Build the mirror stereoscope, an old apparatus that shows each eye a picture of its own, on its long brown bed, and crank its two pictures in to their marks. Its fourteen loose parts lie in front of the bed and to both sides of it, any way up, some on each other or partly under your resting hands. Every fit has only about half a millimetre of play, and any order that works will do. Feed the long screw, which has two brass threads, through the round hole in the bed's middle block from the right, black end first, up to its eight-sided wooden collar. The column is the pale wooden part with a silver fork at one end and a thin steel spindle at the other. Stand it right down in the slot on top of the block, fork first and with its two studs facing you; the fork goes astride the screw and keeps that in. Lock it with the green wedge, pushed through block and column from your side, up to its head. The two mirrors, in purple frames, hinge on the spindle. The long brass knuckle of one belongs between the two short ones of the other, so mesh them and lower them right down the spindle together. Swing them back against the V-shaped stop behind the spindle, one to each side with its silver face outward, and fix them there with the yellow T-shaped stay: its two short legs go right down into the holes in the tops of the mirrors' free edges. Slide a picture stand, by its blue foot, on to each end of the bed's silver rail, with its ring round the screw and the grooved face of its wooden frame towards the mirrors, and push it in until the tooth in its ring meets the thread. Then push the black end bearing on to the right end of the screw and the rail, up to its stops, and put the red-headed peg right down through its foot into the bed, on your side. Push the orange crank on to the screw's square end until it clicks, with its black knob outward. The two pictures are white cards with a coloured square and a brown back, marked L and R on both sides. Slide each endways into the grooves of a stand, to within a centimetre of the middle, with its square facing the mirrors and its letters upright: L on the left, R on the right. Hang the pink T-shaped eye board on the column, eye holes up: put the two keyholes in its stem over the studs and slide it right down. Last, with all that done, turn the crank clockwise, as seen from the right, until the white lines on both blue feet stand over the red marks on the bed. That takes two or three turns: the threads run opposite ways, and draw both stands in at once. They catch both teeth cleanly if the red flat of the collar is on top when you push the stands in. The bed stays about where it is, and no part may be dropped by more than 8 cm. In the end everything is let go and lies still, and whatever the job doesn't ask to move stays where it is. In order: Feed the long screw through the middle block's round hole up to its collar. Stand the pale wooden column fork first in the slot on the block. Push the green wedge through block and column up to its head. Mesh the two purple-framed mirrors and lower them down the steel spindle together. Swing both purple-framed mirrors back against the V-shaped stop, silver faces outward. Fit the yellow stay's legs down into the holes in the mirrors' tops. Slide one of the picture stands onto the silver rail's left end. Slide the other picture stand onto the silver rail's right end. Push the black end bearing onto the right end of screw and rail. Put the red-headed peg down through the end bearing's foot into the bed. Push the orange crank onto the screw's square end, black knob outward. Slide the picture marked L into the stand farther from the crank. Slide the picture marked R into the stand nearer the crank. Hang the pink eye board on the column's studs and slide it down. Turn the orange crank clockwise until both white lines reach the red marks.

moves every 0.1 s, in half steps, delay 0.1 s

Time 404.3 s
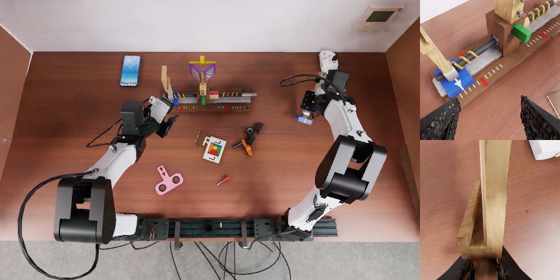C572 R597707356511587548596504471014 L467700341549556567578507438051

R469460525530490491490 L570556477494496494500
R470460523530492491490 L567552475494496494500
R468458519530492491490 L567550468496496492500
R464458517532490492490 L567548465496496492500
